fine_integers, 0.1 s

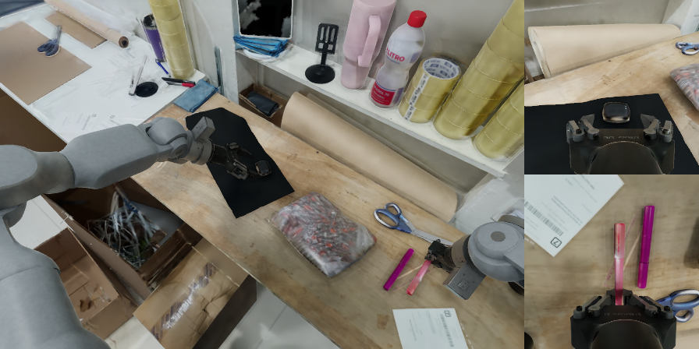R 479 -320 22, 30 1 -95, 42 90 14, 13. L 630 191 36, 40 -66 -64, -82 -57 7, 80. Camera 98 15 805, 54 16 -82, 28 -96 0
47922,-31996,2196,6468,27736,1079,1287,62966,19146,3609,22336,-11229,9889,8027

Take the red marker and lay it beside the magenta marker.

47873,-32077,1541,6469,27747,1069,0,63838,18168,2342,22290,-11294,9869,8174
